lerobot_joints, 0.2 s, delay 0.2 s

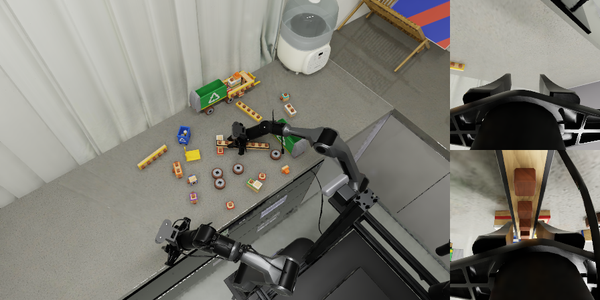R joints 22 128 -99 43 28 -62, 514 -7 46, 43 60 -68, -81 58 -1, 31. L joints 31 59 -58 7 54 -7, 225 469 205, 55 38 -74, -58 82 0, 42. Camera -135 486 1302, 43 -30 -85, -58 -81 0
{"right_j1.pos": 22.5, "right_j2.pos": 127.5, "right_j3.pos": -98.8, "right_j4.pos": 43.5, "right_j5.pos": 28.1, "right_j6.pos": -61.6, "right_grip.pos": 37, "left_j1.pos": 31.2, "left_j2.pos": 59.4, "left_j3.pos": -58.1, "left_j4.pos": 6.9, "left_j5.pos": 54.2, "left_j6.pos": -6.6, "left_grip.pos": 49}

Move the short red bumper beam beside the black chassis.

{"right_j1.pos": 21.3, "right_j2.pos": 130.2, "right_j3.pos": -102.0, "right_j4.pos": 41.3, "right_j5.pos": 34.8, "right_j6.pos": -63.4, "right_grip.pos": 0, "left_j1.pos": 31.2, "left_j2.pos": 59.4, "left_j3.pos": -58.1, "left_j4.pos": 6.9, "left_j5.pos": 54.2, "left_j6.pos": -6.6, "left_grip.pos": 49}
